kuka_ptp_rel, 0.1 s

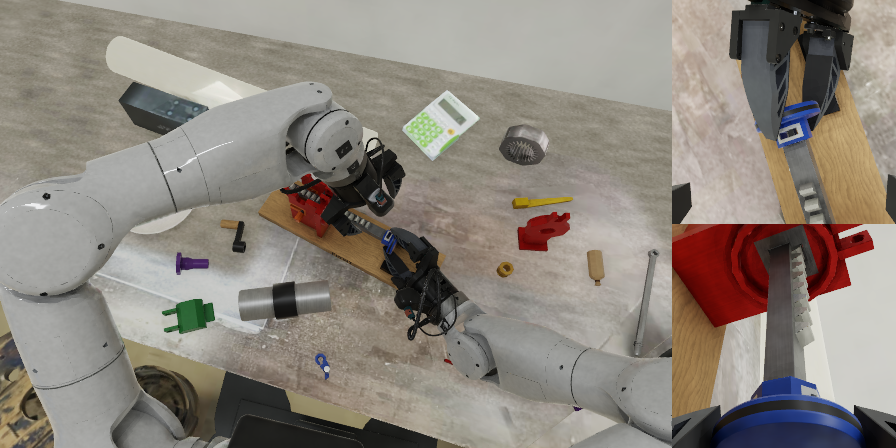R joints -158 43 109 -118 16 -1 -47, 449 -70 100, 67 73 -17, 34 -10 93, 56. L joints -44 -70 36 -86 -58 7 -62, 444 -17 235, 6 -35 -94, -81 54 -25, 89. Camera 105 -29 965, 38 9 -92, 23 -97 0

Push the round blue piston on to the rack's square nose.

R: PTP_REL {A1 -0.06, A2 0.11, A3 0.12, A4 0.07, A5 0.08, A6 0.01, A7 0.03}
R: GRIP(14.7)
L: GRIP(89.8)
